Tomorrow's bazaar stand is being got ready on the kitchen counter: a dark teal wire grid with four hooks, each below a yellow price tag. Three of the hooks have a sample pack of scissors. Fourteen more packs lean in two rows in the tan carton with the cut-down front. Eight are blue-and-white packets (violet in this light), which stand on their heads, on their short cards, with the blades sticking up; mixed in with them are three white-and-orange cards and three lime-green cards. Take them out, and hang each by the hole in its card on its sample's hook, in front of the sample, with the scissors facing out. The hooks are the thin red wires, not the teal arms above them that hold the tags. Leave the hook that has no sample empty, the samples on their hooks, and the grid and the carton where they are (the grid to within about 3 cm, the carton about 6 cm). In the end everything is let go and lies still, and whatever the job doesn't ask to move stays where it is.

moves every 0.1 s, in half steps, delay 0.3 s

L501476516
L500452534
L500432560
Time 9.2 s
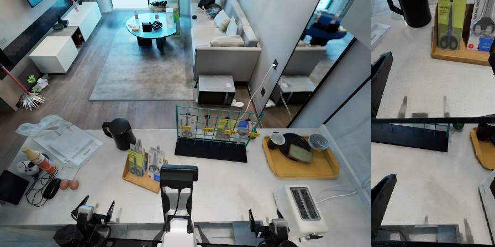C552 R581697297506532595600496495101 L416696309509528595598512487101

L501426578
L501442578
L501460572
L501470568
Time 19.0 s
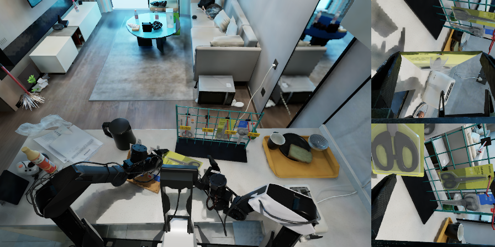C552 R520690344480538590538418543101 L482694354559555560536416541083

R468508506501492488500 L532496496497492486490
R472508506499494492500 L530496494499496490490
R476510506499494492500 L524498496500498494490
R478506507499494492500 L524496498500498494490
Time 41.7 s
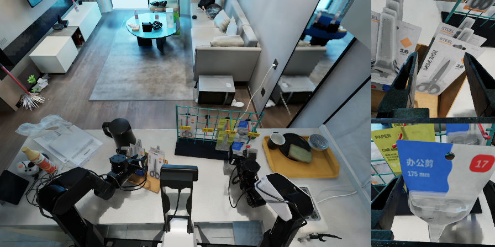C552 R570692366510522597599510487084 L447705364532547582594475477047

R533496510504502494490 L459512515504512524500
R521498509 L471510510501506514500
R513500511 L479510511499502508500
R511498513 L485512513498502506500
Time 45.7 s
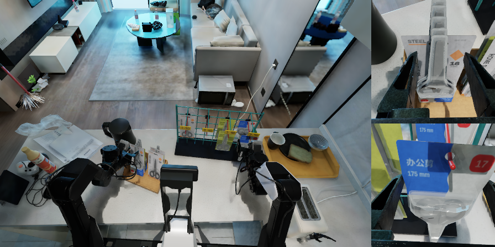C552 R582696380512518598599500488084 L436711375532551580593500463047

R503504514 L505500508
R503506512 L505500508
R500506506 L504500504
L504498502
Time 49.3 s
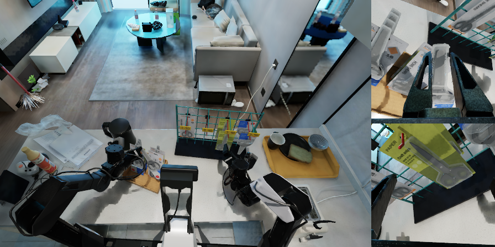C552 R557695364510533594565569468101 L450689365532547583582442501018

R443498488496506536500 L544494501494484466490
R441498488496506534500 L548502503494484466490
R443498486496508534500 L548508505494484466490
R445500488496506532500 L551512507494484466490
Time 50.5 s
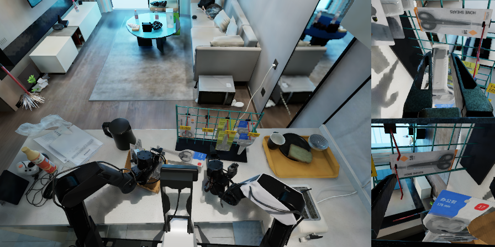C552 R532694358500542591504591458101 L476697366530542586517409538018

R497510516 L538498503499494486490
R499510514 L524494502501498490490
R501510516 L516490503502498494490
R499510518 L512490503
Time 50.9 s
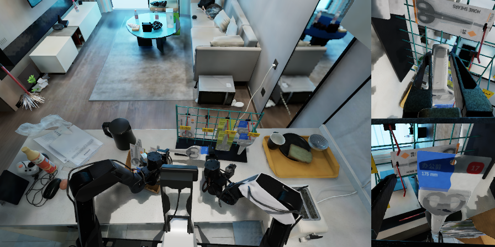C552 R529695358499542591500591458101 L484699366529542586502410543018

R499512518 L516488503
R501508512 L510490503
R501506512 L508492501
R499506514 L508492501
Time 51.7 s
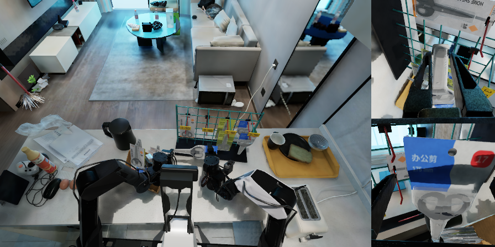C552 R529697363499542591500591458101 L488699366529541586501410543018

R498504504 L502490504
L500492504
L500494502
L500494502
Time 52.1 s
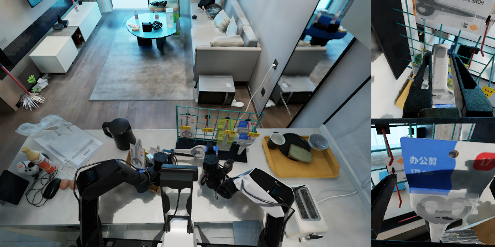C552 R530698365499542591500591458101 L488699367529541586501410543018

hold
hold
hold
hold
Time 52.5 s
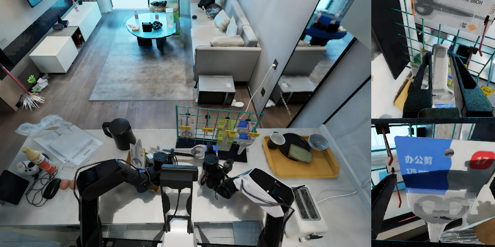C552 R529698365499542591500591458101 L488698367529541587500409542018

hold
R504496500
R508494499
R508494499
R506496498
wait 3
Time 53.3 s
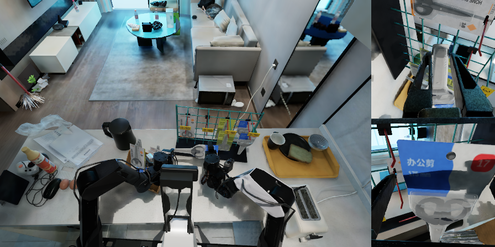C552 R530697365499542591500591458101 L488698367529541587500409542018

R502500498500500500460
R502500498500500500460
R502502498500500500460
R500502500500500500460
R500502500500500500460
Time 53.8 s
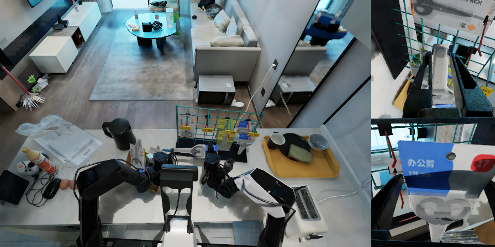C552 R530697365499542591500591458084 L488698367529540587499409542018

R500502500500500500460
hold
hold
hold
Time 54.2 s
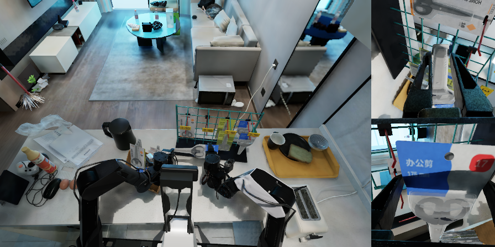C552 R530697365499542591500591458083 L488698367529540587500409542018

hold
L498500498500500500540
L498498496500500500540
R508498499499498492490 L483494485500502502540
R518498499501496482490 L468488474502502504540
R528496500502494474490 L462490474507508516540
R534490502504492470490 L464500476510514527525
R538488503504492468490 L473512484510516531509
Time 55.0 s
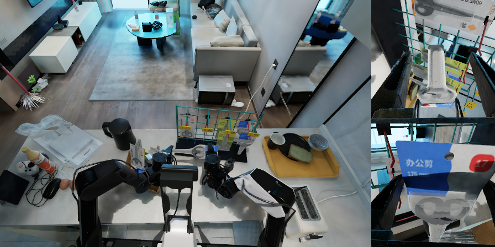C552 R532698365500543591507590458083 L485697365529541587501409542075

R536488502504492470490 L479518491510516531500
R536490502504492470490 L484520495510516531500
R536490502506492468490 L484520497510514531500
R536490502506494468490 L482518497510514529500
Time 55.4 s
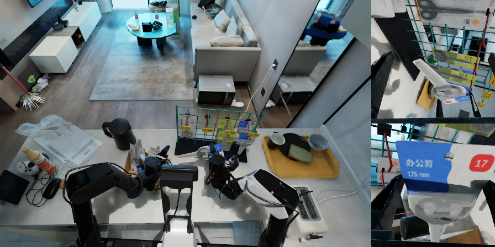C552 R538697365504541591532586460083 L480698361531540586526409533100

R536492502504494470490 L484518495510516531500
R536490502504492470490 L484520495508516534500
R538488501504492468490 L484522495508516532500
R538490501504492468490 L482520495510514531500
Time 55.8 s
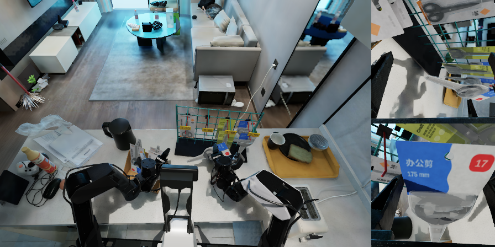C552 R545696365508537593556575465083 L477700361531539586549415521100

R538490503504492470490 L482522495510514531500
R542490503504494470490 L484522495508516532500
R544488501506494468490 L482522495508516532500
R544490501506492468490 L482522495510514531500
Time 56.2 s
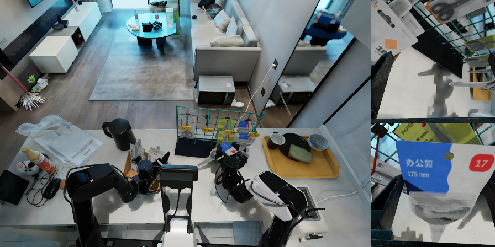C552 R552695365509534594575559471083 L474703360532540586569428507100

R544490501504492468490 L482524493510514531500
R546490501504494468490 L482526493508516534500
R546488501506494468490 L480524493508516534500
R546490501504494468490 L480522495510516531500
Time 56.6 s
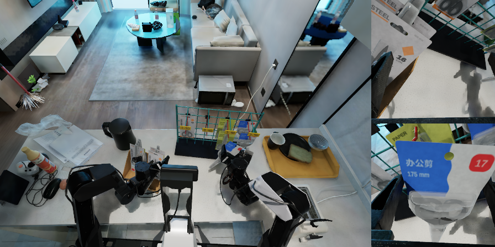C552 R560694366511529595590539478083 L471707359533540586584446493100

R546490501504494468490 L480524493510516531500
R548490503504494470490 L480526493508514532500
R550492505504494474490 L480526493508514532500
R549494509503496482490 L480524495510516531500
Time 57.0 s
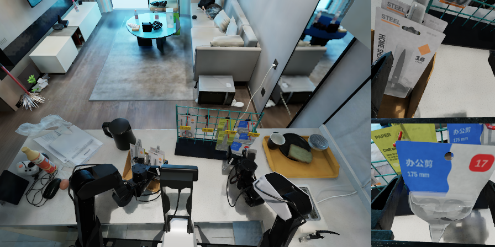C552 R569693366511524596598515485083 L468710358533541585593469478100

R543494509503500488490 L480524497508514530500
R527496508502502494490 L484520499503508520500
R517498511 L488514507503504510500
R513500513 L489510515503504508500
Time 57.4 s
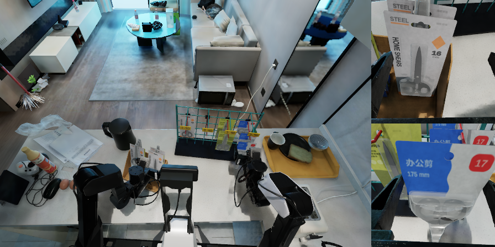C552 R577692367511521597599501489083 L464714357533542584594493467100

R515502513 L489512515503502508500
R509502509 L493506511
R505502510 L495506508
R503502514 L495506510
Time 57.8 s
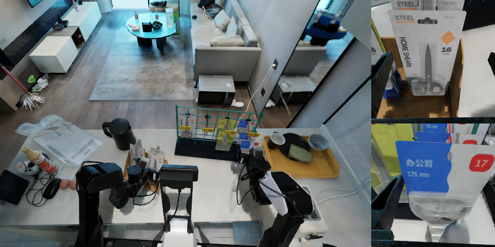C552 R580692369511521597599500489083 L462716359533542584593500464100

R503502514 L493508513498500502500
R503502514 L495508510
R501502512 L495504510
R501500508 L496502506
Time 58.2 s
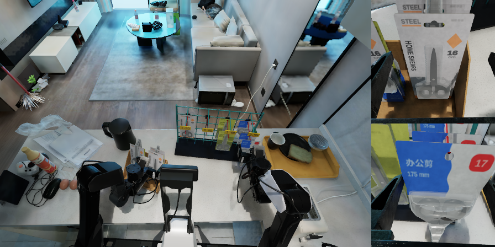C552 R581693370511521597599500489083 L462717361533542584593500464100

R500498506 L498502504
R500496504
R500496504
hold
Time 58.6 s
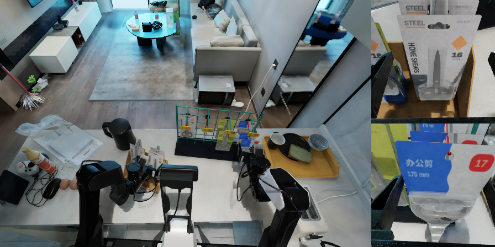C552 R581694372511521597599500489083 L461717363533543584593500464100

hold
hold
hold
hold
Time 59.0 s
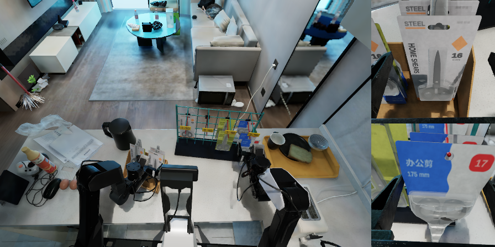C552 R581693372511521597599500488083 L461717363533543584593500464100

R500502502 L500502500
R502504506 L500502502
R503506508 L502504506
R505506512 L503504508
R503508512 L503504508
R503508514 L503504508
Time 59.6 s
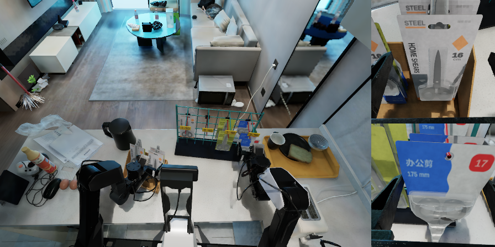C552 R581694373511521597599500488083 L461717363533543584593500464100

R501506514 L503504508
R501504514 L503504508498502500500
R501502514 L503502508
R503504516 L503500508
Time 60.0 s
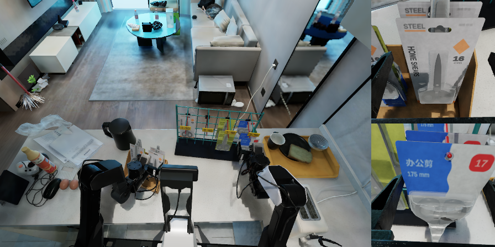C552 R582696375511521597599500488083 L462718365533543584593500464100

R503502516 L503500508
R503502516 L503502508
R501500514 L503504508
R501500516 L503504508
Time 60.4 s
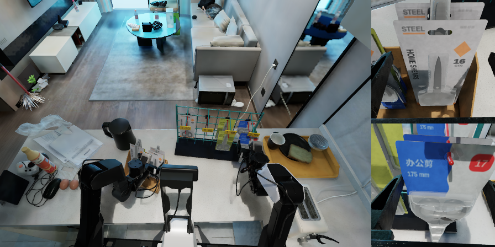C552 R582696378511520597599500488083 L462719366533543584593500463100

R501502516 L503504508
R501504516 L503504508
R501504512 L502504506
R503506512 L502502506
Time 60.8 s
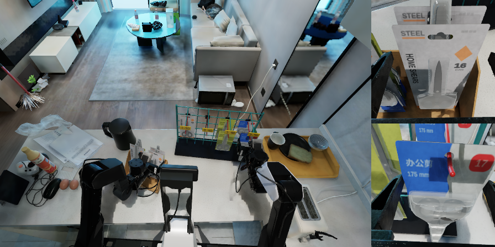C552 R582696381511520597599500488083 L463719368533543584593500463100

R502504506
hold
hold
hold
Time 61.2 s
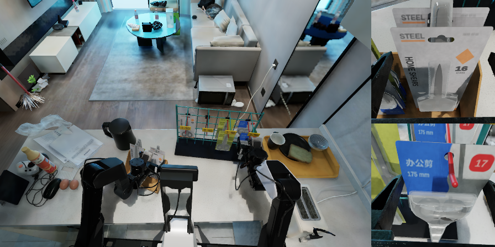C552 R583697383511520597599500489083 L463720369533544584593500463100

R500500500500500500518 L500500500498500498460
R500500500500500500518 L500500500498500498460
R500500500500500500515 L500498500500500500460
L500500500500500500460
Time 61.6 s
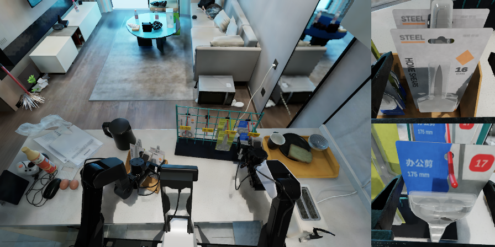C552 R583697383511520597599500489085 L463720369534544583593500463087

L500500500500500500460
hold
hold
R497498492 L495476484
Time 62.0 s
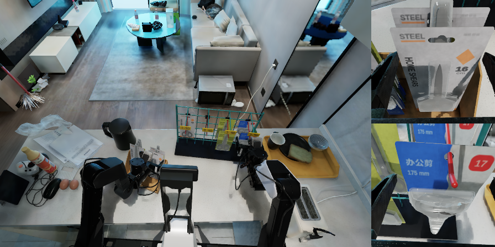C552 R583697383511520597599500489100 L463720369534544583593500463088

R495496486 L490452471
R495498480 L490428465
R497498480 L492420466
R497498480 L492424464
R497498480 L508424473506496496490
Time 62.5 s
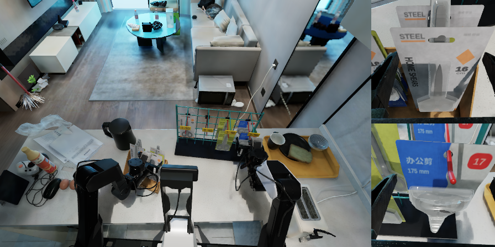C552 R583697381511520597599500488100 L461712364533546583593500463088

R495498480 L525422480508494495490
R495498482 L537422485510496495490
R495498482 L548430497512494495490
R497498482 L563442506512492493490
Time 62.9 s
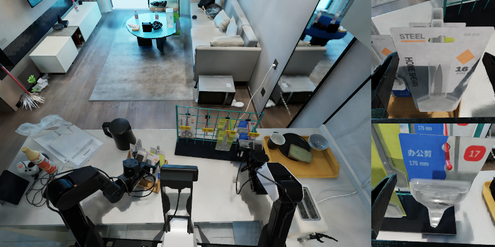C552 R583696378511520597599500488100 L462701359530545584594501466088

R497498482 L563458506510494495490
R497500482 L565468506508496497490
R495498482 L567464508508492497490
R495500486 L557468506508494497490
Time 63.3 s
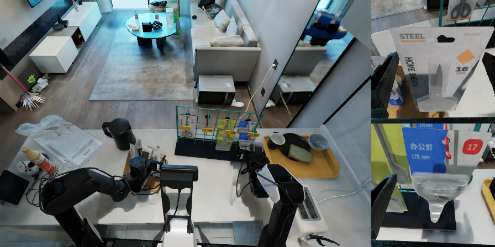C552 R582696375511520597599500488100 L471689359526537589596501472088

R497498486 L559468508508496497490
R497500482496500500500 L561462512510490497490
R497500486 L551470507508494495490
R495500486 L553480508506496496490
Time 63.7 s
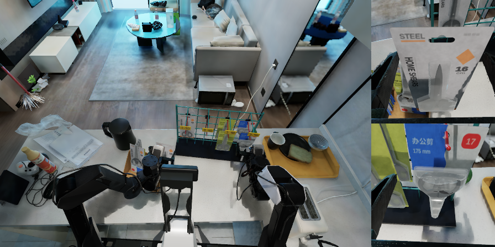C552 R582696373511520597599500488100 L481683361520532592598502478088

R497502482496500500500 L555482518508492497490
R497502482494500500500 L558496528510492497490
R497498484 L548520533506492498490
R495500484494500500500 L536532534504494498490
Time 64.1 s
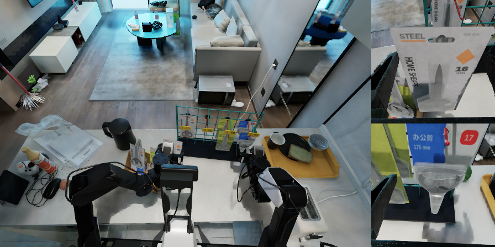C552 R582696370511522597599500488100 L490678364515527595599501484088

R495500486492500501500 L526532534
R497498490 L513518521
R497498492496500500500 L511514519
R497502492494500500500 L512512523502498498490
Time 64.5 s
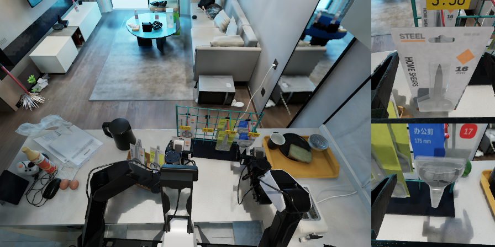C552 R581696368511526596599500488100 L498683370512524596599500488088

R498498494 L507510522
R498496494498500500500 L507514518
R498498494496500500500 L507508518
R498500494 L505506518
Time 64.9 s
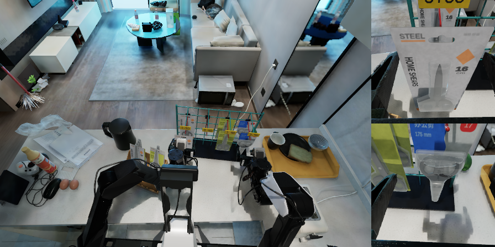C552 R581696366511529595599500488100 L500685374511523597599500489088

R498496496 L503504510
R498500496498500500500 L503504508
R498500494496500500500 L503504512
R498500496 L503506514
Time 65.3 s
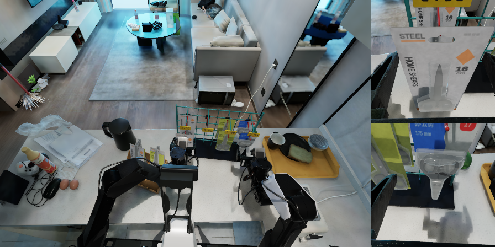C552 R581696366511530595599500488100 L501687377511523597599500489088

R498496496498500500500 L503506512
R498500496496500500500 L503506510
R498498496 L502502506
hold
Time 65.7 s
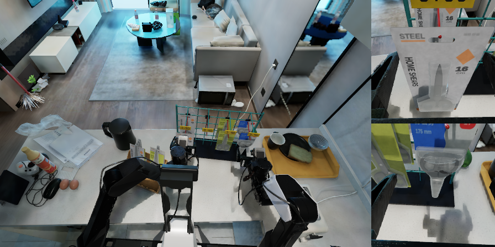C552 R581696365511532594599500488100 L501688379511523597599500489088

hold
hold
hold
hold
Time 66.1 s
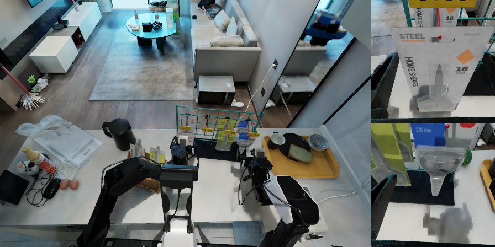C552 R581696365511533594599500488100 L502688379511523597599500489088

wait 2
L500502504
L500504506
L499508508
L499510510
L499510512
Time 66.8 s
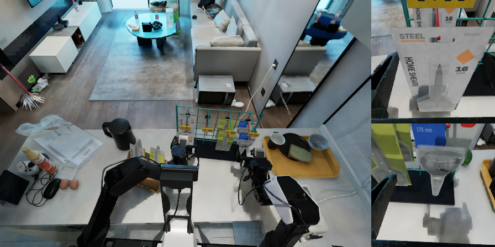C552 R581696365511533594599500488100 L502688380511523597599500489088

L499508512
L499508512
L501508512
L501508512
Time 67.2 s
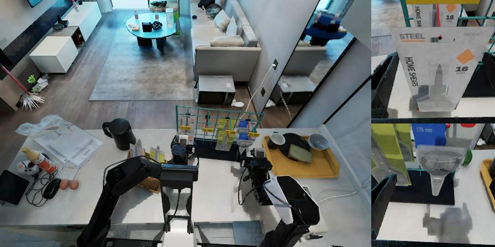C552 R581696365511533594599500488100 L502690382511523597599500489088

L501508512
L499506514
L499506514
L499504514
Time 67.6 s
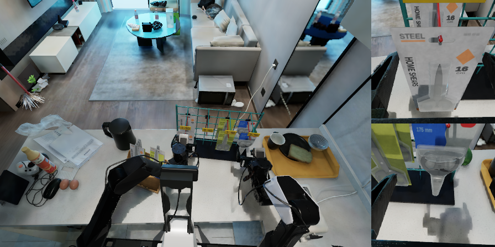C552 R581696365511533594599500488100 L502691384511523597599500489088

L501502516
L501502516
L501502514
L499502514
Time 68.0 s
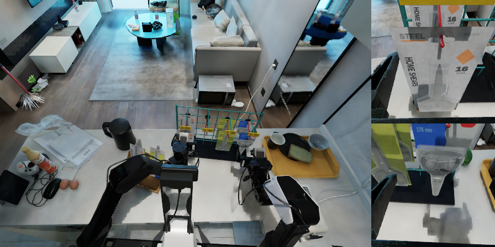C552 R581696365511533594599500488100 L503692387511523597599500489088

L499502514
L499502514
L501504512
L500504506
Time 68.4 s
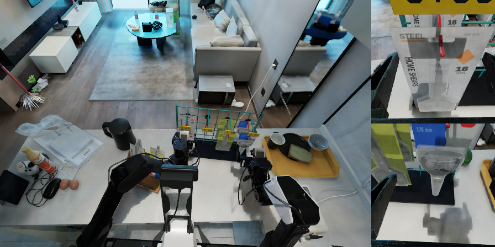C552 R581696365511533594599500488100 L503692390511523597599500489088

L500504502
hold
hold
L500500498500500502514
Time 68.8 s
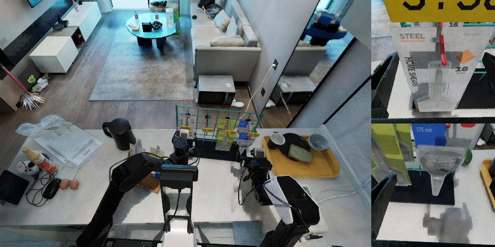C552 R581696365511533594599500488100 L503693391511523597599500489088

L500498494500500502514
L496496470500500500511
L494494446
L480496435498504500500
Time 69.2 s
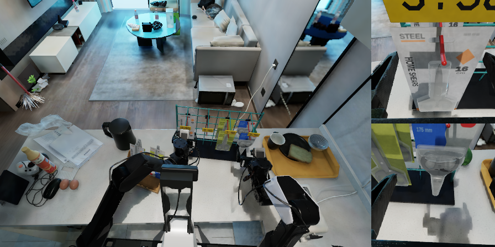C552 R581696365511533594599500488100 L503693391511523597599500489099

L460498439496506500500
L448502445494504502500
L439504458494506502500
L434508470492508503500
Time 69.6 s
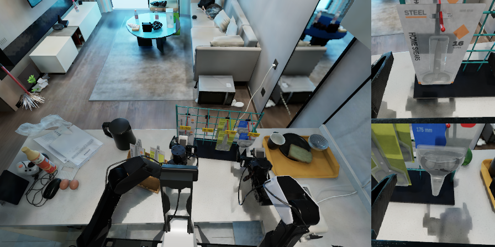C552 R581696365511533594599500488100 L499694380512524596599500487100

L424512479490506503500
L421512481490506503500
L421514481490506505500
L429512485492504505500
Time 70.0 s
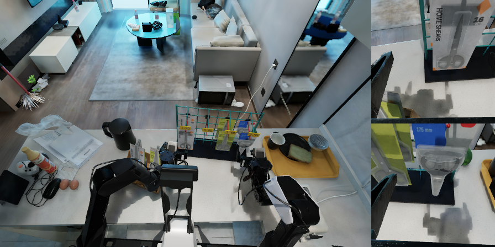C552 R581696365511533594599500488100 L487696374517530594598500482100

L431512485492506505500
L429516481490508503500
L437510486492504503500
L435510486494502504500
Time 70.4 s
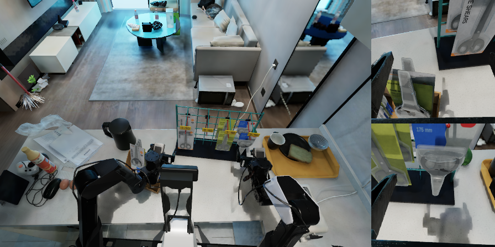C552 R581696365511533594599500488100 L475699371522536591597501476100

L431514485492506505500
L445510490494502504500
L445506494494502502500
L441512492492508503500
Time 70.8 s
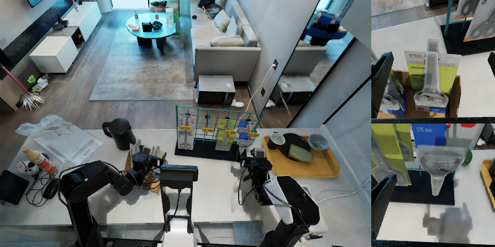C552 R581696365511533594599500488100 L463702368527541587596501471100

L425512495492502505500
L428510499494502502500
L438510500494502502500
L440512502494500504500
